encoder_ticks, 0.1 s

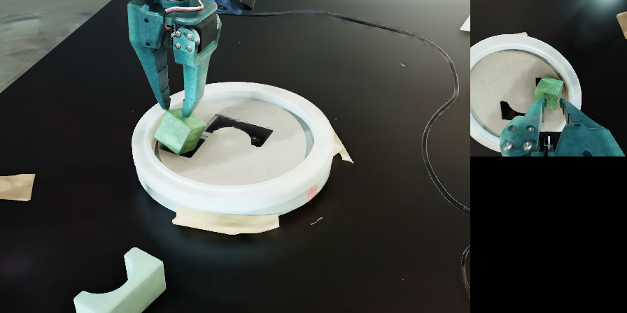R joints -43 25 -22 89 -47, 181 149 60, -3 -7 -100, -99 15 2, 16. Camera 368 -316 373, -23 77 -60, 96 28 -2
1562,2329,1800,3061,1511,16

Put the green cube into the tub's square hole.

1557,2285,1833,3054,1507,42
